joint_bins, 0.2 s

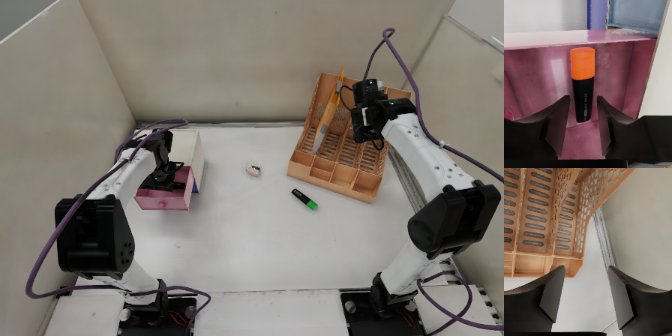R joints 9 98 101 -54 38 0, 416 -344 263, 58 -53 -61, -26 -84 48, 54. L joints -3 93 74 -54 -20 -90, 357 315 119, 29 33 -90, 96 -5 29, 37. Camera -124 53 795, 62 -2 -78, -3 -100 0

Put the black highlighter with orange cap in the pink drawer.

128 128 128 128 128 128 150 128 128 131 119 127 127 102
